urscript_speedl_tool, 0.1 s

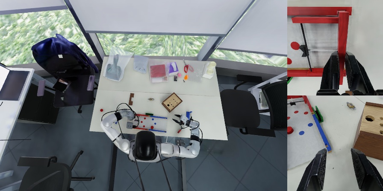R 278 1028 155, -76 47 45, 51 1 86, 37. L -90 1074 137, -2 99 -11, -99 -1 13, 10. Camera 1122, 1 95 32, 100 -1 0

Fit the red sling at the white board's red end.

speedl(in_tool([0.000, 0.000, 0.000, 0.00, 0.00, 0.00]), a=5) # right
rq_move(141) # right
speedl(in_tool([0.005, 0.004, 0.014, 0.04, -0.20, -0.03]), a=5) # left
rq_move(255) # left
